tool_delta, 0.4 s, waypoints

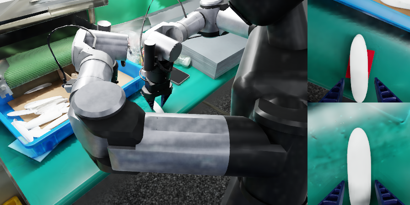R 14 612 692, -7 99 14, 88 0 47, 43. L -171 531 526, -20 98 6, 30 0 96, 44. Camera 625, 0 65 76, 100 0 0

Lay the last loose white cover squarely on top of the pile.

R500500500500500500501 L503501489500500500501
